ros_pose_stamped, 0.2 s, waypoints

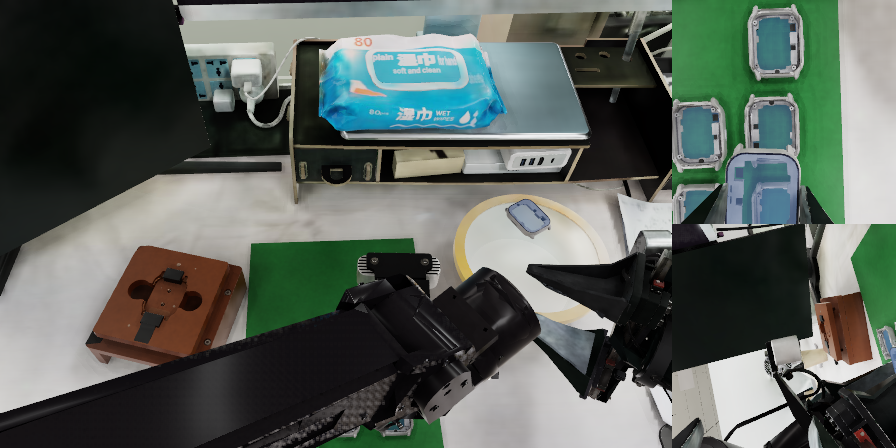R 297 -155 185, 53 84 -10, -22 3 -97, 51. L 294 -45 60, 42 0 -91, -7 -100 -3, 36. Camera 72 19 604, 59 -3 -80, -5 -100 0
right_pose: {position: {x: 0.2970, y: -0.1546, z: 0.1855}, orientation: {x: -0.687, y: 0.278, z: -0.120, w: 0.661}}
right_gripper: {position: 0.0506}
left_pose: {position: {x: 0.2944, y: -0.0454, z: 0.0595}, orientation: {x: -0.976, y: 0.039, z: -0.213, w: 0.009}}
left_gripper: {position: 0.0363}

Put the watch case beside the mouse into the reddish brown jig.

right_pose: {position: {x: 0.2985, y: -0.1462, z: 0.1859}, orientation: {x: -0.688, y: 0.278, z: -0.115, w: 0.660}}
left_pose: {position: {x: 0.3022, y: -0.0223, z: 0.0690}, orientation: {x: -0.975, y: 0.060, z: -0.212, w: -0.001}}
left_gripper: {position: 0.0255}
